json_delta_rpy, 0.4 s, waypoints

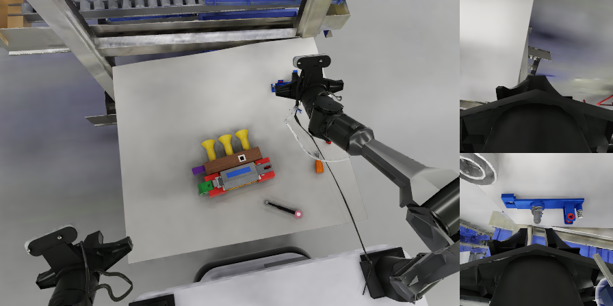R 517 -183 67, 78 -15 -61, 13 99 -8, 27. L 204 341 150, 55 12 -82, -21 98 1, 0. Camera 161 84 750, 27 -6 -96, -19 -98 1

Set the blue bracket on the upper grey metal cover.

{"right": {"position": {"x": 3.8, "y": -0.6, "z": -21.0}, "rotation": {"roll": 0.1, "pitch": 0.8, "yaw": 0.0}, "grip": 0.30}, "left": {"position": {"x": 0.3, "y": -0.3, "z": 0.7}, "rotation": {"roll": -0.3, "pitch": 0.0, "yaw": 0.0}}}
